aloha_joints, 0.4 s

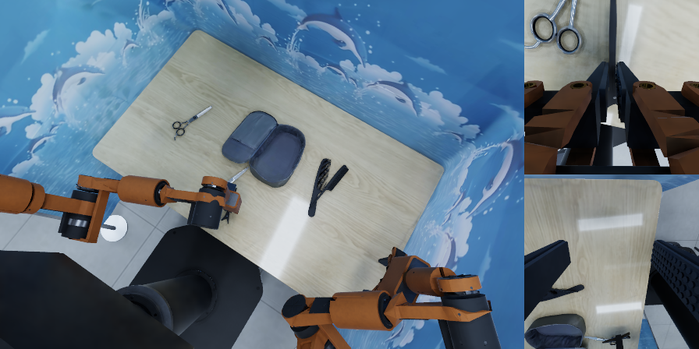R joints 132 -98 -60 -108 -41 138 40, 366 -402 208, -4 0 -100, -100 0 4, 72. L joints -102 -110 156 -83 -3 107 -83, 332 6 42, 0 1 -100, 25 -97 -1, 7. Camera 260 -154 996, 22 13 -97, 54 -84 0
[-1.788, -1.922, 2.723, -1.449, -0.060, 1.862, -1.443, 0.09, 2.305, -1.711, -1.047, -1.887, -0.718, 2.414, 0.693, 0.99]

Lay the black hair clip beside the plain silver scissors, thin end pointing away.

[-1.799, -1.921, 2.747, -1.370, -0.079, 1.783, -1.380, 0.00, 2.305, -1.711, -1.047, -1.887, -0.718, 2.414, 0.693, 0.99]
